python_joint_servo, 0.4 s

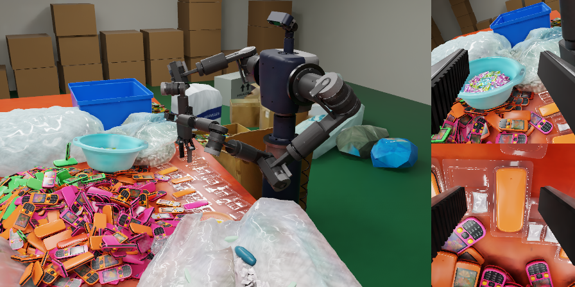R joints -19 79 19 -82 70 104 -129, 429 -141 112, -3 -2 -100, -26 97 -1, 60. L joints 47 106 66 85 -58 -102 -100, 525 21 370, 25 -96 -11, -93 -20 -31, 57. Camera 946 1676 875, -32 -88 -34, -94 34 0
right.servo_j([-0.327, 1.383, 0.334, -1.436, 1.226, 1.811, -2.244])
right.gripper.move(0.060)
left.servo_j([0.818, 1.847, 1.148, 1.490, -1.007, -1.785, -1.747])
left.gripper.move(0.057)

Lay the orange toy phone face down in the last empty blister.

right.servo_j([-0.171, 1.318, 0.349, -1.490, 1.375, 1.878, -2.217])
right.gripper.move(0.061)
left.gripper.move(0.059)
